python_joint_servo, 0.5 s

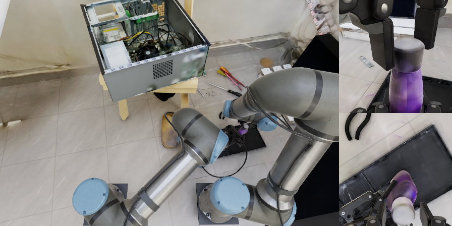R joints -104 -116 -129 -26 91 5, 400 -463 173, 0 -1 -100, -32 -95 1, 47. L joints -137 -170 -89 55 80 5, 399 -462 97, 48 -79 -37, -85 -52 0, 37. Camera -113 -17 1182, 51 -2 -86, -1 -100 2
right.servo_j([-1.809, -2.024, -2.258, -0.453, 1.584, 0.089])
right.gripper.move(0.047)
left.servo_j([-2.391, -2.963, -1.549, 0.952, 1.399, 0.081])
left.gripper.move(0.037)

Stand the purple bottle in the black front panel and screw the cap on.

right.servo_j([-1.810, -1.935, -2.242, -0.563, 1.584, 0.092])
right.gripper.move(0.048)
left.servo_j([-2.391, -2.968, -1.545, 0.953, 1.399, 0.081])
left.gripper.move(0.000)
